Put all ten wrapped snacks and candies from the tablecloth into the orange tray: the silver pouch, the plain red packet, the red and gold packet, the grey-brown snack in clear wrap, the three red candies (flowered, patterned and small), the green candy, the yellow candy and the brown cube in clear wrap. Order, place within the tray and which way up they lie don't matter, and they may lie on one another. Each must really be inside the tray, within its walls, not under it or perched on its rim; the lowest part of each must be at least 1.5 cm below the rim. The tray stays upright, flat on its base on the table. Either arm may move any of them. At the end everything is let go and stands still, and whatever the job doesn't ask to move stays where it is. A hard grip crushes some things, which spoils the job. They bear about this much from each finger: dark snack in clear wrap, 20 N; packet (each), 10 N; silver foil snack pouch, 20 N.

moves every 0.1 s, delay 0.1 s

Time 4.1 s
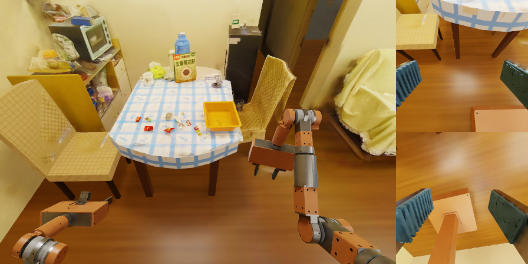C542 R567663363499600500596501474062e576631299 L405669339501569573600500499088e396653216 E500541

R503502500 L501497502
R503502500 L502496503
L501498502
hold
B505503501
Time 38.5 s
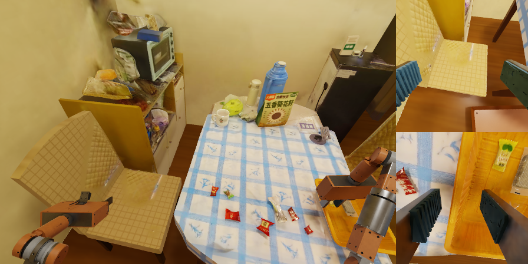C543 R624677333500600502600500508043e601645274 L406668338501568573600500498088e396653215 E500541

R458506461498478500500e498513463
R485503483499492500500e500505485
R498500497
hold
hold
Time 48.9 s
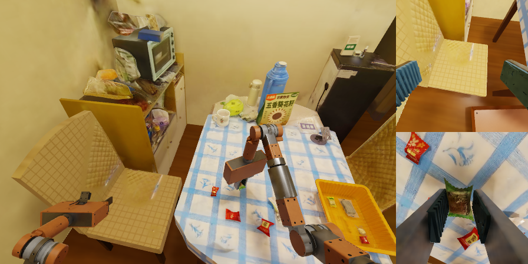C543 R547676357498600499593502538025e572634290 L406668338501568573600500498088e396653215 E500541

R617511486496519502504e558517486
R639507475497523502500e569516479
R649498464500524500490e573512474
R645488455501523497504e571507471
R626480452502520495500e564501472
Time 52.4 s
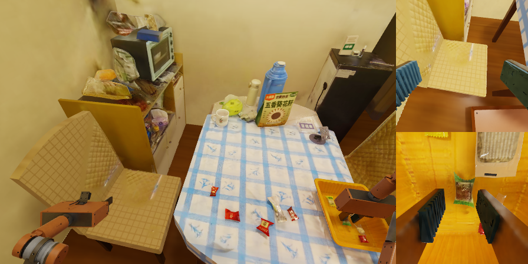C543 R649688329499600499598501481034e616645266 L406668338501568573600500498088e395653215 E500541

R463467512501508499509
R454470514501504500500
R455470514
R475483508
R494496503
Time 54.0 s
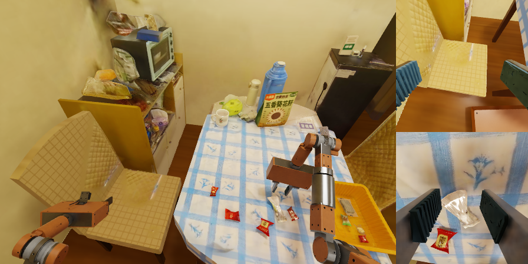C543 R581685356494600496596505471043e582637287 L406668338501568573600500498088e396653215 E500541

R381509516501498498500e443476513
R393504506502497497500e449476508
R411501500503497497500e457478504
R434499498503498498500e468483502
R463499497e481489501
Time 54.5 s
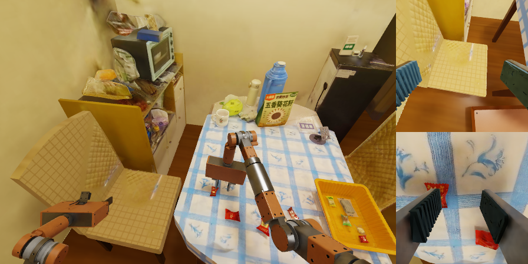C543 R524689362498600499597501474043e555627292 L406668338501568573600500498088e396653215 E500541

R487499498e493496500
R497499500
hold
hold
hold
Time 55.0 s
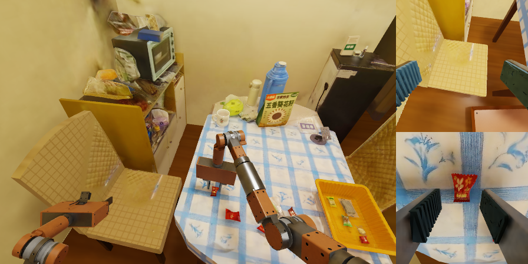C543 R518689362499600499597501475043e551624292 L406668338501568573600500498088e396653215 E500541

R501506499
R502512499500501499500
R502513499500502499500
R501513499
R501514500
R500511500
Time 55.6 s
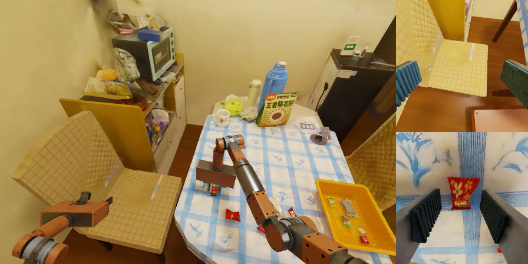C543 R519694362500600500596500473043e552625292 L406668338501568573600500498088e396653215 E500541

R500507499
R500503500500500500479
R500500500500500500479
R500498500500500500489
R500498500500500500493
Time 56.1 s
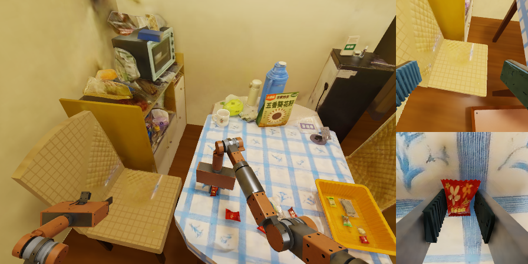C543 R519697362500600500596500473030e552625292 L406668338501568573600500498088e396653215 E500541

R500475500500500500493
R500452500500500500493
R514451497501495500490
R528457491501490500490
R537465489501494500504
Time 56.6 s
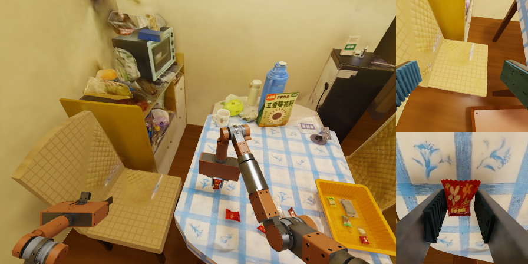C543 R523679360500600500598500479030e553625292 L406668338501568573600500498088e396653215 E500541

R542470488
R544471486500501500490
R544471486
R525484494501500500504
R506497500
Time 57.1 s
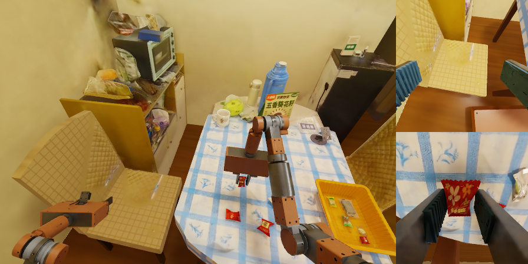C543 R545663353500600500598500481030e563631291 L406668338502568573600500498088e396653215 E500541

R500501500500500500490
hold
R500500500500500500504
hold
R507503499499500501490e504502499
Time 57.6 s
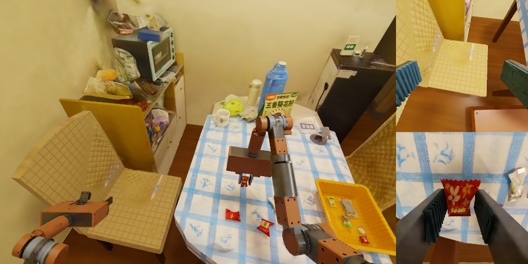C543 R546663353500600500598500481030e565632291 L406668338501568573600500498088e396653215 E500541

R527510496498500502490e515508496
R554519491497501504504e530515490
R578526485496501505500e543521484
R598527476497502504490e552522478
R611524467499502502490e559522471
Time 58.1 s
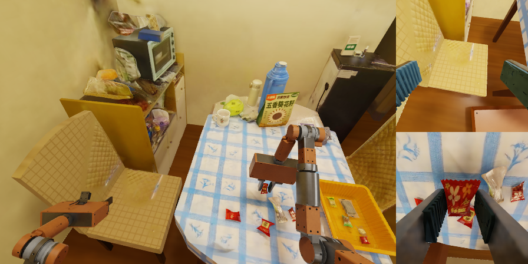C543 R572671348493600496598506482030e579638285 L406668338501568573600500498088e396653215 E500541

R617518459500502500504e562518466
R617508454501502498500e561513465
R608499452503501496490e557508465
R591493456503500494490e548503467
R568490464502500494504e537500475
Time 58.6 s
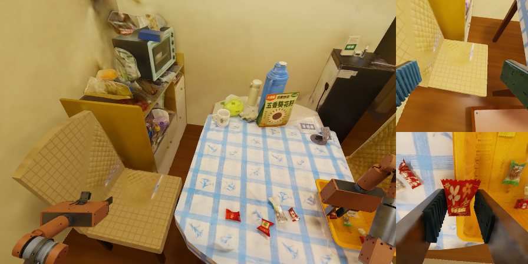C543 R631676325495600499598504481030e608646269 L406668338502568573600500498088e395653215 E500541

R540492478501500497500e522499485
R515497492500500499490e508499495
R503500498
R500500500500500500504
hold
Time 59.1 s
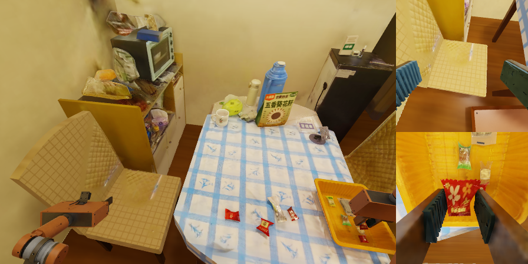C543 R646674317500600501598500481030e618646262 L406668338501568573600500498088e395653215 E500541

R500500500500500500490
R500506500
R500512500500500500504
R499514500
R499513500500500500490
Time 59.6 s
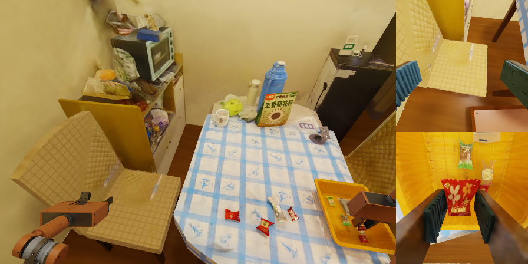C543 R646677317500600501598500482030e617647261 L406668338501568573600500498088e395653215 E500541

R499513499
R500514499500500500504
R500514500
R499514500500500500490
R499514499
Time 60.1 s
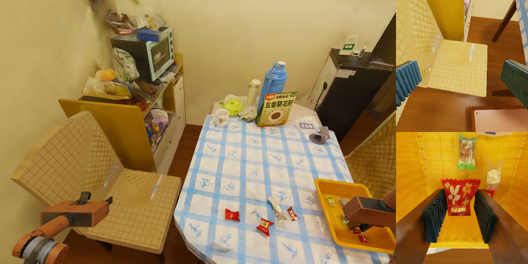C543 R646684318500600501598500482030e614648258 L406668338501568573600500498088e395653215 E500541

R499514499499500500504
R500513500
R500512500500500500490
R500513499
R499514499500501500504
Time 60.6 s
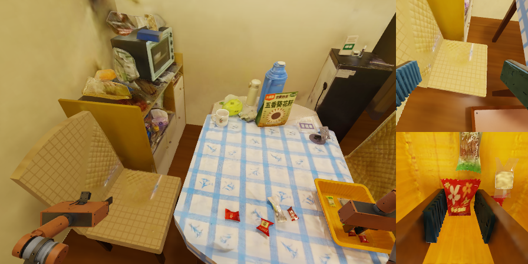C543 R646691318500600501598500482030e612649256 L406668338501568573600500498088e395653215 E500541

R499510500
R499507500500500501490
R500502500500500500514
R500497499500500500509
R500473500
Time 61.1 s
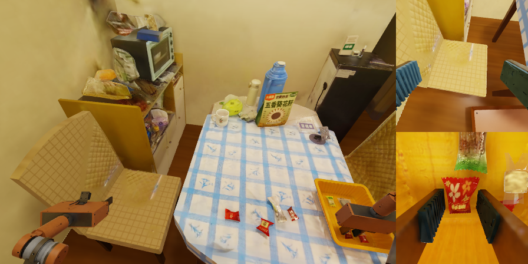C543 R646695318500600501598500481037e611650255 L406668338501568573600500498088e395653215 E500541

R501452500
R484456510501492499522
R464467518500483499522
R458470519500481500513
R459470519501482500500
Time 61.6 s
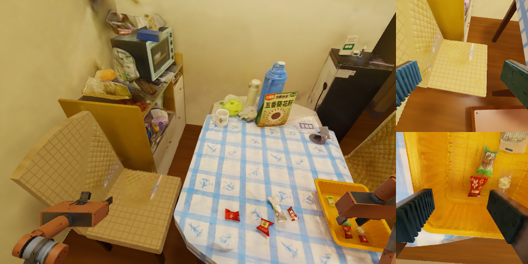C543 R636676321500600500600500497060e613647262 L406668338501568573600500498088e396653215 E500541

R477483512501490500500
R495496504
hold
hold
hold
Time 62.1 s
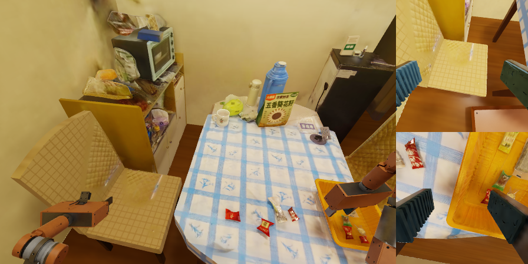C543 R626670325499600501599501511060e609646268 L406668338501568573600500498088e395653215 E500541

R490506506e494501502
R461522521499498500500e476503505
R428537535498496501500e458504509
R407541537499495501500e450502509
R409534529501494500500e453501506
R438520516501495500500e468499503
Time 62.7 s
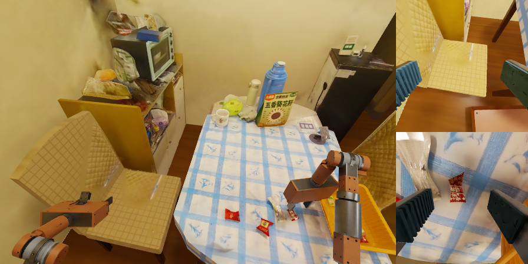C543 R595685339499600500599501515060e595647271 L406668338501568573600500498088e396653215 E500541

R475507505e488499502
R495501501
hold
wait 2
R501506500
R501512500
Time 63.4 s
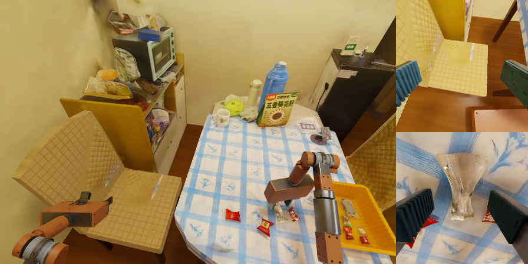C543 R584689342499600501598501518060e588647272 L406668338501568573600500498088e396653215 E500541

R501513499499499500500
R501512499
R501511500
R500506499500500500477
R499500499500500500477
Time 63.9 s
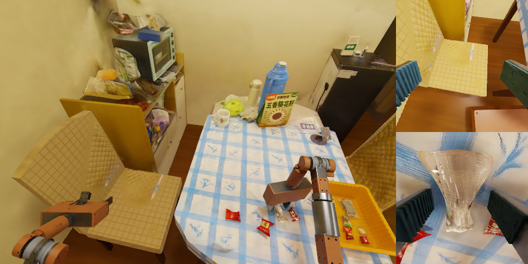C543 R585695342500600500598501518056e588647270 L406668338501568573600500498088e396653215 E500541

R500498500500500500487
R500498500
R500475500
R500452500
R512449503501508500507
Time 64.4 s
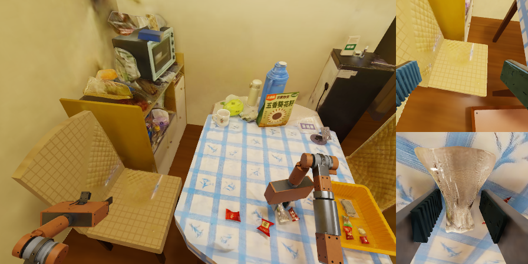C543 R585688341499600499598501518042e589647272 L406668338501568573600500498088e396653215 E500541

R525452503501516500500
R536460503501518500500
R544467503501519500500
R526483502501511500500
R506496502
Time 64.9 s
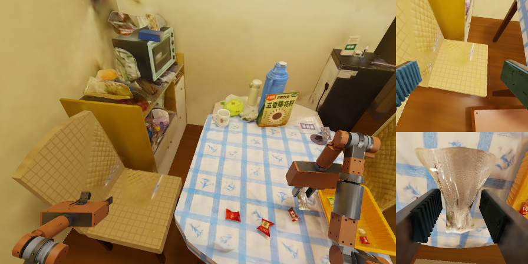C543 R601667342499600500600501490042e595641282 L406668338502568573600500498088e396653215 E500541

hold
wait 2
R509502503e503499501
R533508509500502500500e511497503
R562515512500504500500e520494505
R584520510500505499500e528492506
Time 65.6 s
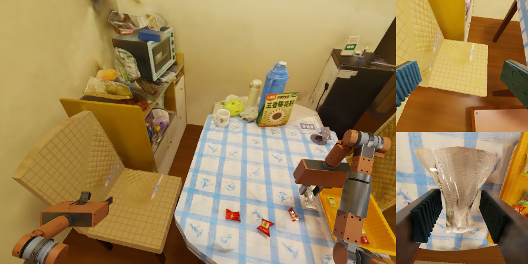C543 R611669345499600500599501488042e599640283 L406668338501568573600500498088e396653215 E500541

R594523503499505500500e532490506
R592525495499504500500e532489505
R581523490500503500500e529490503
R561518488e524491502
R536510492e515494501
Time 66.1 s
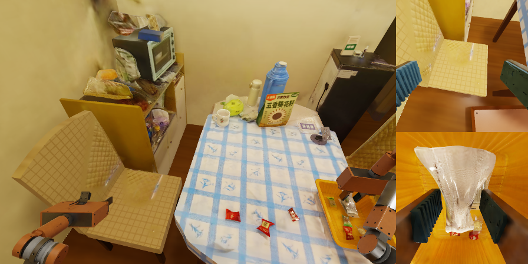C543 R657682344500600500598500482042e614635286 L406668338501568573600500498088e395653215 E500541

R512503497e506497501
hold
hold
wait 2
R500507500
R500512500500500501500
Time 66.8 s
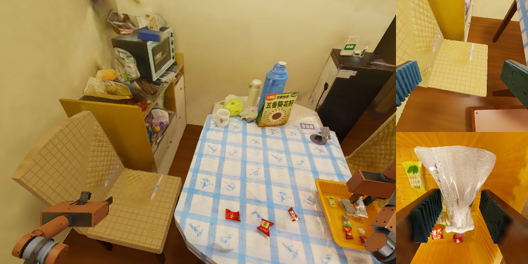C543 R664684343500600500598500481042e617634286 L406668338501568573600500498088e395653215 E500541

R499513500
R500511500
R500508499
R499502500500500500514
R500497500501500500509
